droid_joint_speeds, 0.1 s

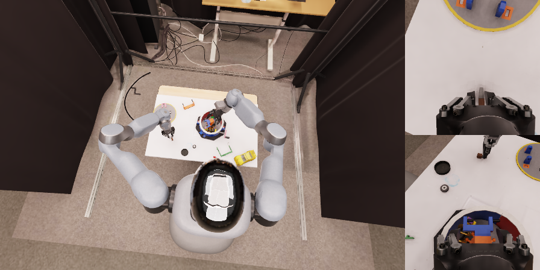R joints 7 78 -60 44 17 6 -68, 522 33 104, -23 44 -87, 88 47 0, 65. L joints -9 -41 80 -77 -160 25 -50, 416 297 13, -11 -6 -99, 48 -88 0, 18. Camera -1 42 1400, 31 2 -95, 10 -99 1

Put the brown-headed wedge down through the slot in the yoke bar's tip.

[0.07, 0.00, -0.25, 0.03, 0.24, 0.02, 0.10, 0.37, 0.18, 0.04, -0.31, -0.01, 0.08, 0.04, -0.13, 0.83]
